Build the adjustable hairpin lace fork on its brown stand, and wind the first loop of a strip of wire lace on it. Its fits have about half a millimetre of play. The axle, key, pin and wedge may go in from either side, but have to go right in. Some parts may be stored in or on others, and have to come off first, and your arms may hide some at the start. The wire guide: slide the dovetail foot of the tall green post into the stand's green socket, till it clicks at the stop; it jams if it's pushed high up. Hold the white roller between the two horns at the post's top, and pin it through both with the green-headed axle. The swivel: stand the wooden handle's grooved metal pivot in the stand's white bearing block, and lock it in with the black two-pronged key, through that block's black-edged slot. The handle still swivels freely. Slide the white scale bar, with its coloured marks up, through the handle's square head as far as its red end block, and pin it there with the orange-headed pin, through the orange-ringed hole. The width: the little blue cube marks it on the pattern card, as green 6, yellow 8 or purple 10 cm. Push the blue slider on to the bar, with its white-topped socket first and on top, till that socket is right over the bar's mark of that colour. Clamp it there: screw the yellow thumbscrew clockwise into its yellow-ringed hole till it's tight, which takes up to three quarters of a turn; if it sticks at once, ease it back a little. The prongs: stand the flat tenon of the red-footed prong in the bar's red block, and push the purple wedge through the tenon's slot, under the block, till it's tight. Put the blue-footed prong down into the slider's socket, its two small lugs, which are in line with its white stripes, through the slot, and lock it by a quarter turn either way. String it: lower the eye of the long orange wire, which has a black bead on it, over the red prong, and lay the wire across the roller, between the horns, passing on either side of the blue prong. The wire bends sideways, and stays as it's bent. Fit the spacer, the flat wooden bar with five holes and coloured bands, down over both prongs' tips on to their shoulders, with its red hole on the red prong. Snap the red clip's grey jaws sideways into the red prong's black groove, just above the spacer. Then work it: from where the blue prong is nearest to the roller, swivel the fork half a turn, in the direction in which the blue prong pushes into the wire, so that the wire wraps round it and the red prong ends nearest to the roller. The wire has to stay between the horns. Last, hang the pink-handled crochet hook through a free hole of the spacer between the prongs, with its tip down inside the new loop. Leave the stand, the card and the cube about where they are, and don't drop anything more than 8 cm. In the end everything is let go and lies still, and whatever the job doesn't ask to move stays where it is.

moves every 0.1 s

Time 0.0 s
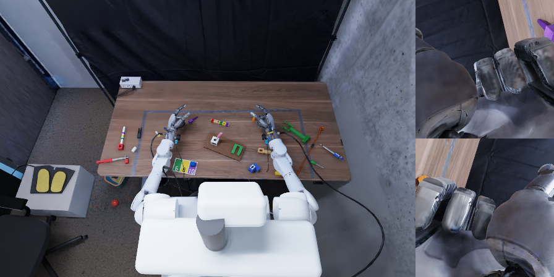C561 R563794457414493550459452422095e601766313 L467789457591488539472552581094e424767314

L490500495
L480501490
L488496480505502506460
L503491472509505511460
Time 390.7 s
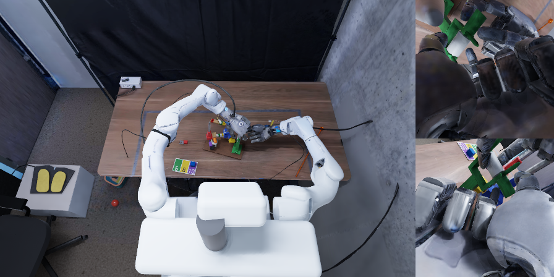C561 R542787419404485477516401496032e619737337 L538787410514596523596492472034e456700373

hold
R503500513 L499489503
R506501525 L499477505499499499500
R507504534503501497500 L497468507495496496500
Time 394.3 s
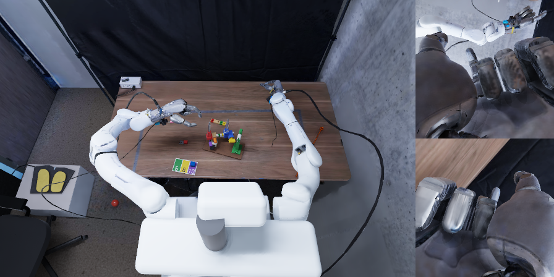C561 R582778497442559557419462456032e602737353 L483735406580553471552463577034e398699347

R528489502505512495500e495510496 L472504495489493493500
R523491501504509497500 L474508495490493494500
R525494498503509497500 L475514494490493495500
R531494495503512496500 L475512494490493494500
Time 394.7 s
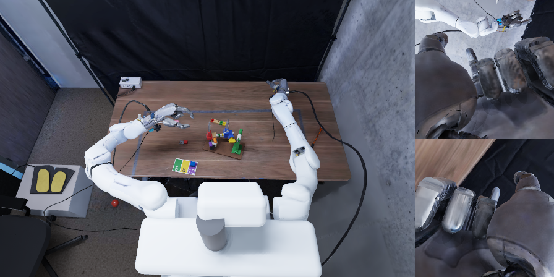C561 R593774497455558568411469467032e601740351 L474737405586542473542469585034e392707338

R527495495502510496500 L478511495491494495500
R525498492501510497500 L480517494490493495500
R530498488502511496500 L480518495489493494500
R527500488501510497500 L481518495490493494500
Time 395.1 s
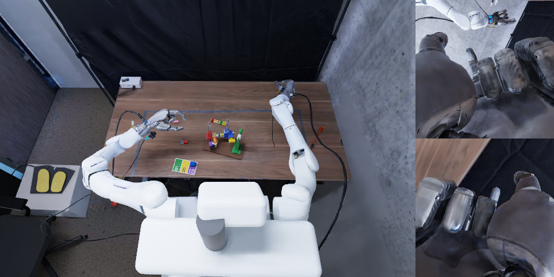C561 R604772493469559575405475480032e600742350 L465741404592532477531478592034e390712331

R527504486500510498500 L485522495491493495500
R529503483500511498500 L487524495490493494500
R528505483499510498500 L489523496490494494500
R526507481498510498500 L494516495494497497500
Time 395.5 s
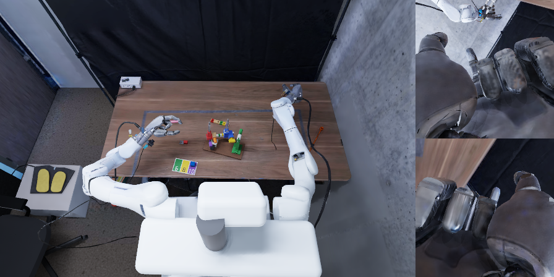C561 R615773487483560578402479495032e600745347 L461749403596523482521487597034e389716326

R527508479498510498500e491514492 L499507496
R525510479498509498500e489515492
R524513477498510500500
R526513475497510499500
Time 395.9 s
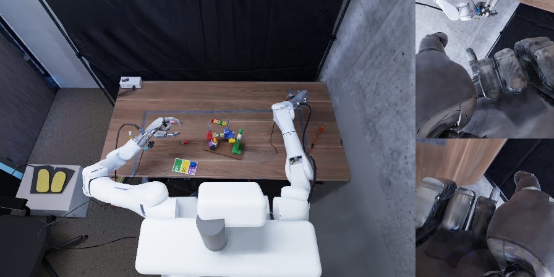C561 R625776479496562578402483509032e596750345 L460749403596522482521487597034e389717326

R524512476497509499500
R523514475497509499500e488513492
R521516473496509499500e484515492 Le499504494
R519518472496509501500 Le499504494
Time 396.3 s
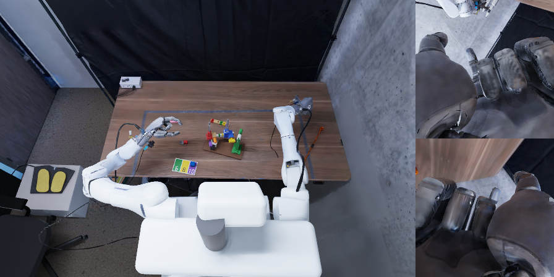C561 R634781469507566575403486521032e592754342 L461749403596522482521487597034e388717325

R521517471496509500500
R521516471495509499500 L500502499
R518517471495508500500e485511493
R516517471495508500500e482512493
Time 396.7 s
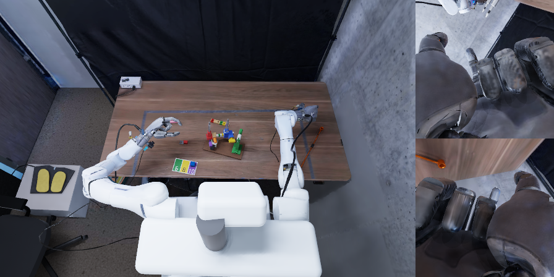C561 R641785459516570570406489532032e589757340 L460750403596522482521488597034e388718325

R515520469495508501500
R516519469495508500500
R516518468495508500500 Le499505494
R513520468494507501500e484508494 Le499505494
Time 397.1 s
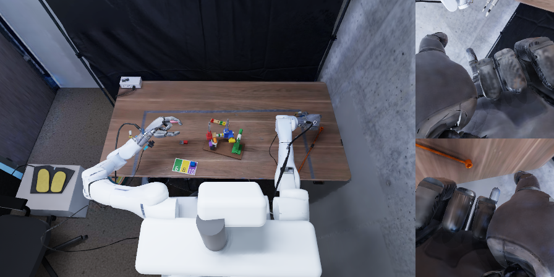C561 R647793446524575562410492544032e585761337 L460749403596522482521487597034e388718324

R513519468494507501500e482508494 L499502499
R509521468494507502500 L500503499
R511520467494507501500
R511519467494507501500
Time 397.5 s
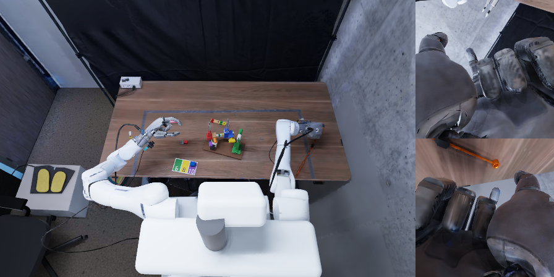C561 R651800434528580553415495552032e579763335 L460750403596522482521488597034e388719323

R510520467493507501500
R508519469492507501500e465500505
R504520474493506503500e468497507
R501516481495505504500e480497506 Le499504494
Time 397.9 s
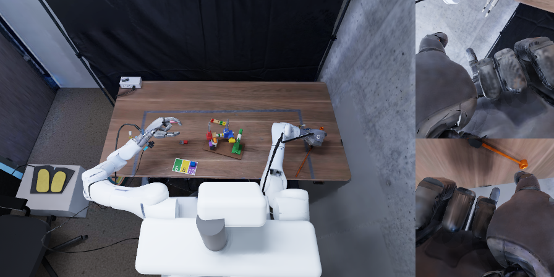C561 R654806423532585543420500560032e570763336 L460749403596522482521487597034e388719323

R502515486497503502500 Le499505494
R502513490 L499501498
R502513491 L499503498
R502512491499501501500
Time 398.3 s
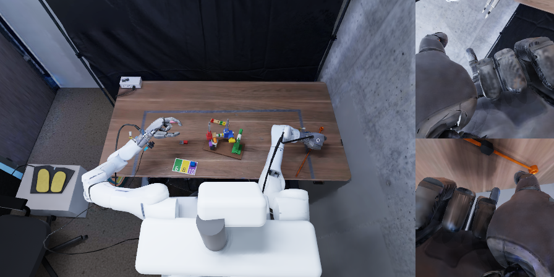C561 R655810420532586541421501561032e568764335 L460750402596522482521488597034e388720322

R502509492 L500498501
R501508494
R501508494499501500500e492500500
R501508494e492499501
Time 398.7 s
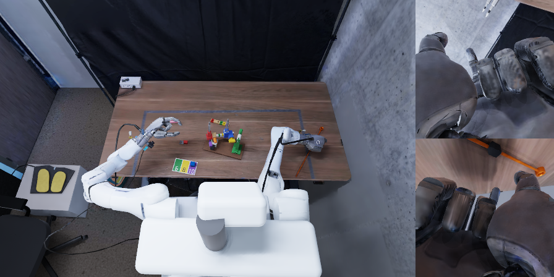C561 R655813417533586539421501562032e567764334 L460749403596522482521487597034e388720321

R499509496
R501504497 Le500504495
R501503497 Le500504495
R501502498
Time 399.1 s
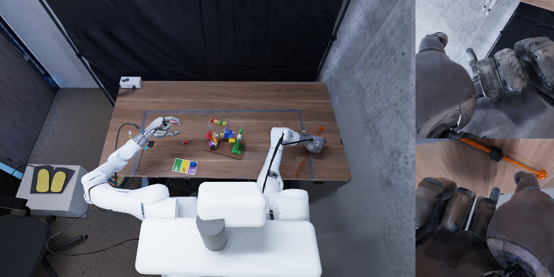C561 R655814417532586539422501562032e566764334 L460749403596522482521487597034e388721320

R501502498 L500502499
R501501499
R501501499
hold
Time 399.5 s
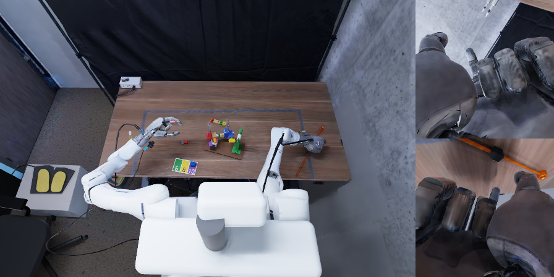C561 R655814417532586539422501562032e566764334 L460749403596522482521487597034e388721320

hold
hold
R500511499499500500494
R500520499499499500494
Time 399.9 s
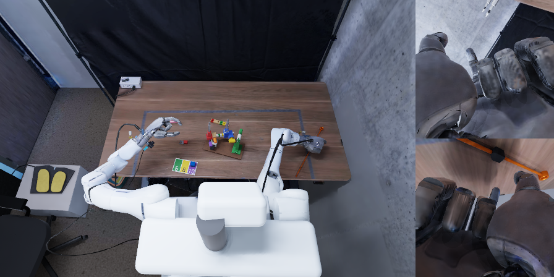C561 R656817417532586539421502562030e566764334 L460749403596522482521487597034e388721320

R498522498
R498517498
R499514498
R499512499
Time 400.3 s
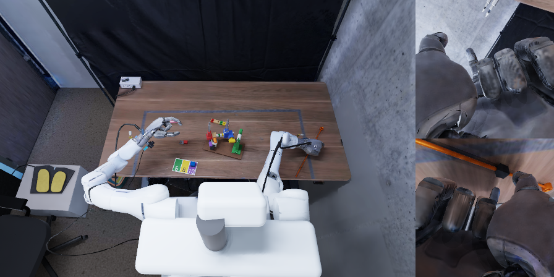C561 R655823416532586539421502561029e566764334 L460749403596522482521487597034e388721320

R499510499
R498506500
R499505501
R499505501
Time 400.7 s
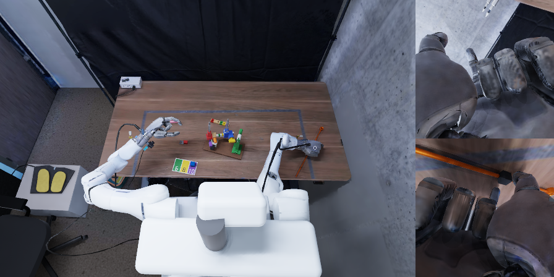C561 R655826416532587539421502561029e566764334 L460749403596522482521487597034e388721320

R499507501
R499506501
R499503501500500500473
R499501501500500501473
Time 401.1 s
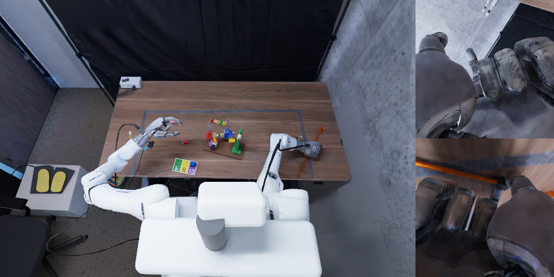C561 R655828416532586539421502561011e566764334 L460749403596522482521487597034e388721320

R499500501500500501492
R499500501500500501492
R499500500500500500492
hold
R498488500500498500492
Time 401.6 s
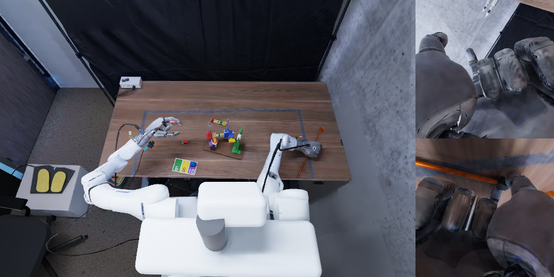C561 R655827416531587539421501561011e566765333 L460749403596522482521487597034e388721320

R496475500500497500492
R488463501501490499492
R480459502501485499492
R472462499501482498492
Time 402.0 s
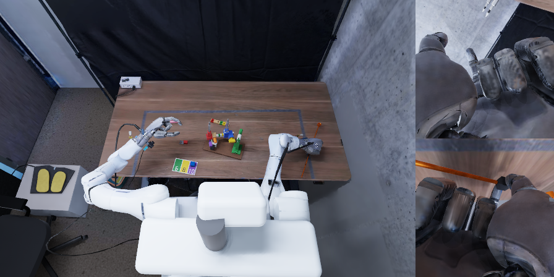C561 R650814416525587543413500549011e568770323 L460749403596522482521487597034e388721320

R467464500501481498492
R462471499501482500492
R463472499500483500492
R464471498500482500492
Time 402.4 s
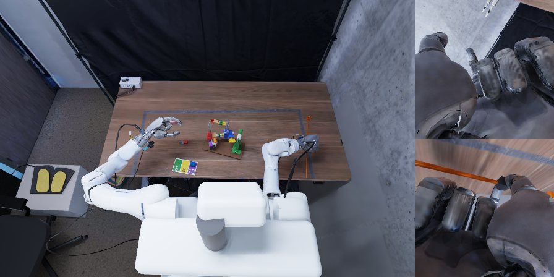C561 R636801415513587548404500526011e569774310 L460749403596522482521487597034e388721320

R463472499501482500492
R463473498501482500492e509504470
R462474498501482500492e501503473
R462475497501483500492
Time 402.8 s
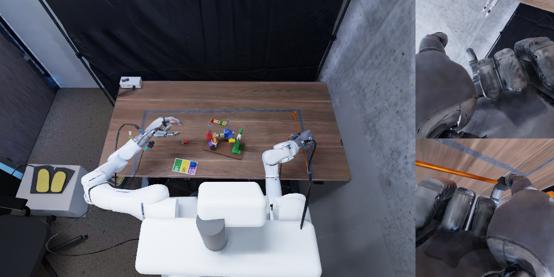C561 R621790415500586551400499501011e573776299 L460749403596522482521487597034e388721320

R463475497500483500492
R462474498500483499492e496501479
R462474498501483499492e490501480
R462478496501483501492
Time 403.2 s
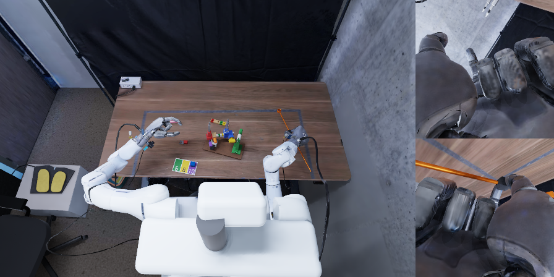C561 R605781415487586550403499477011e574776292 L460749403596522482521487597034e388721320

R465477496501483500492
R466477497501484500492
R467479498501486500492
R475485499501490499492
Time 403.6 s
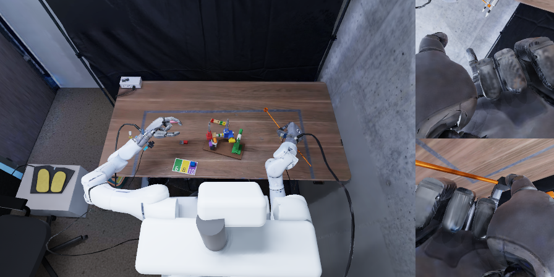C561 R592773414477585547410499457011e578776288 L460749403596522482521487597034e388721320

R474485499501489499492
R469484498500487500492
R476485498501489500492
R475485500501489500492
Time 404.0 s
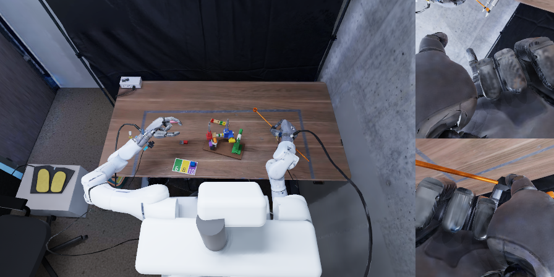C561 R581768413469585542418498443011e581775288 L460749403596522482521487597034e388721320

R472484499501487499492
R476485500501489499492
R476485500502490500492
R470484500502488500492
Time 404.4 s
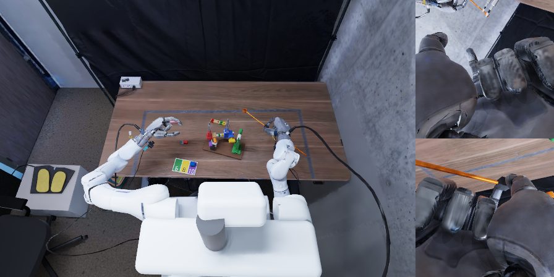C561 R570763413462585537428499430011e584775290 L460749403596522482521487597034e388721320

R475486500501489499492
R474487500501489500492
R470486500501488500492
R475487500501490499492e514496512
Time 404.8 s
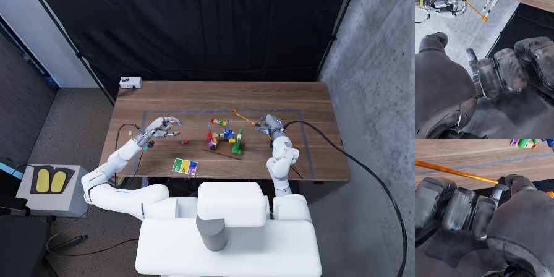C561 R559759412457585531440498420011e587774294 L460749403596522482521487597034e388721320

R473488500502489499492e516495513
R468488500502487500492
R473490500501489500492
R476493501501490500492
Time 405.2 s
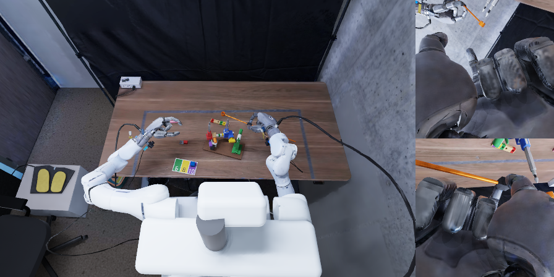C561 R547755412452584524454499411011e591773299 L460749403596522482521487597034e388721320

R475496500501490500492e514494512
R477497500501491499492e517493512
R483497501501493499492
R487501501501495500492
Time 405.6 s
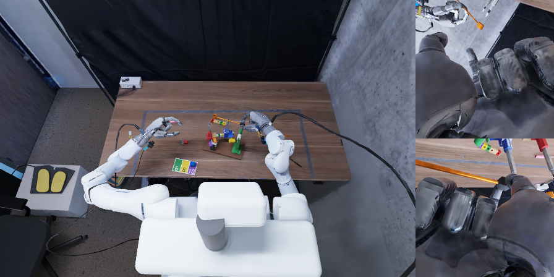C561 R539755412449584519465500406011e595771302 L460749403596522482521487597034e388721320

R491505501501496500492
R492507500500497500492e511496499
R494506500500498500492e513495500
R495505500500498499492
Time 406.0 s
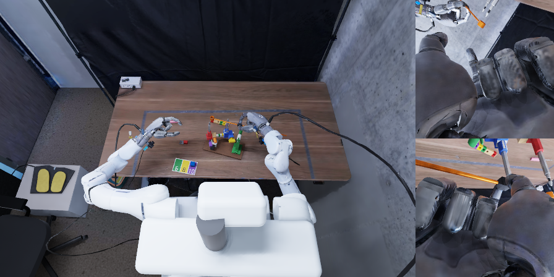C561 R536757412448584517468500405011e597770302 L460749403596522482521487597034e388721320

R494504500500498499492
R494504500501497500492
R494503500
R499503500
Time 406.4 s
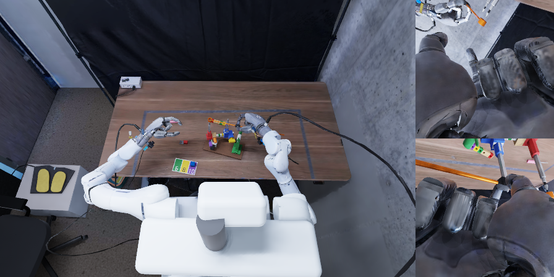C561 R534759412448584516471500404011e598770301 L460749403596522482521487597034e388721320

Re505498501
Re505498502
hold
hold
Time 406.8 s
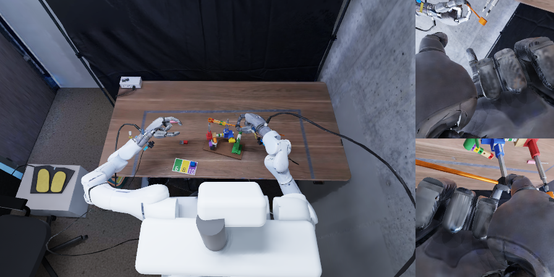C561 R534759411448584516471500404011e599769301 L460749403596522482521487597034e388721320

hold
R498500501500499499492
R497501501499498498492
R498504501
R500506501
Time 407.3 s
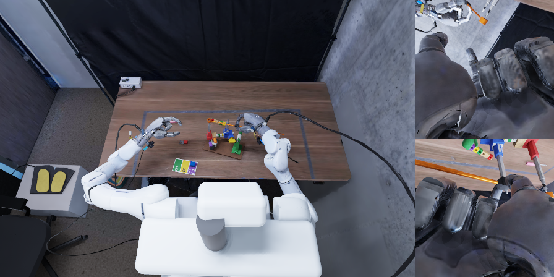C561 R533759412449585514473500404011e599769302 L460749403596522482521487597034e388721320

R500507500
R500509499
R500509500e505498494
R500509500e505498495
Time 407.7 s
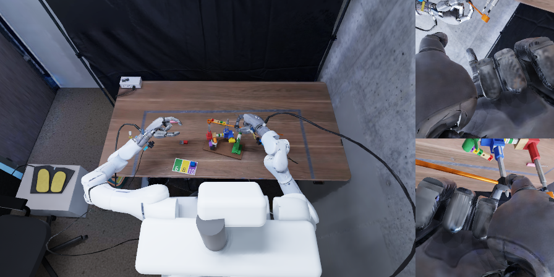C561 R533762412449585515473500404011e600769301 L460749403596522482521487597034e388721320

R501509499
R501509499
R500508499
R501508500
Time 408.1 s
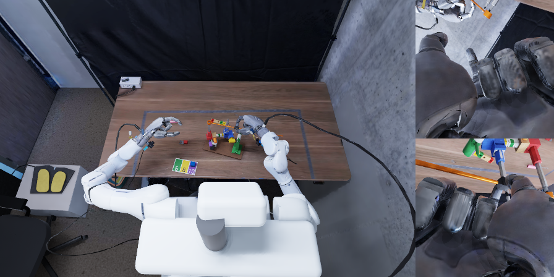C561 R533764412449585514473500404011e600769299 L460749403596522482521487597034e388721320

R501509500
R500509499
R501505499
R500502499
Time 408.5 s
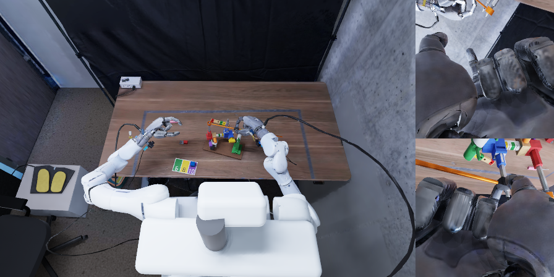C561 R533766412449585514473500404011e600769298 L460749403596522482521487597034e388721320

hold
hold
R501504500
R501506500
R501508500
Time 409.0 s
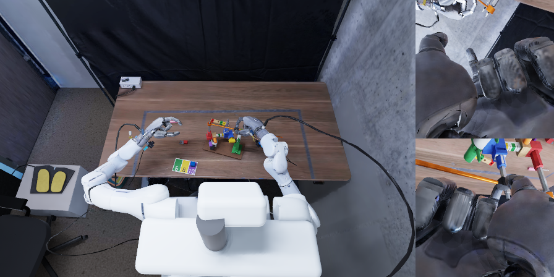C561 R533768412449585514473500404011e600769297 L460749403596522482521487597034e388721320

R501508500
R501508500
R500508500
R500508500
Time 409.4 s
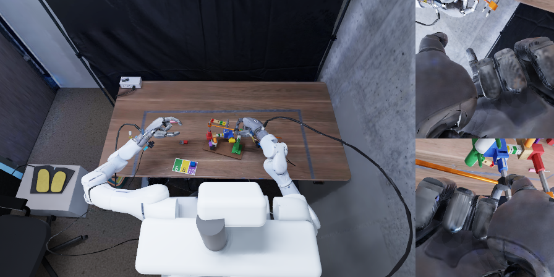C561 R533770412449585514473500404011e600769295 L460749403596522482521487597034e388721320

R500508499
R500506499
R500503499
hold
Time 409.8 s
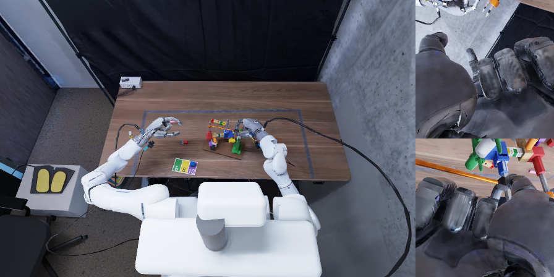C561 R533772412449585514473500404011e600769294 L460749403596522482521487597034e388721320

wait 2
R500504500
R500506500
R500506500
R500506500
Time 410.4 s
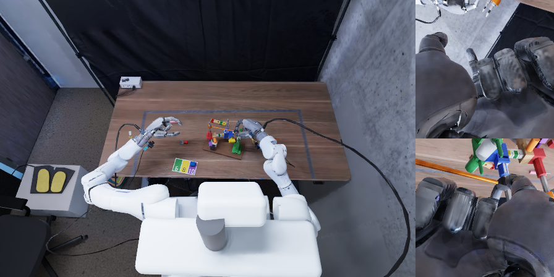C561 R533773412449585514473500404011e600770293 L460749403596522482521487597034e388721320

R500507500
R500507500
R500507500
R499507500
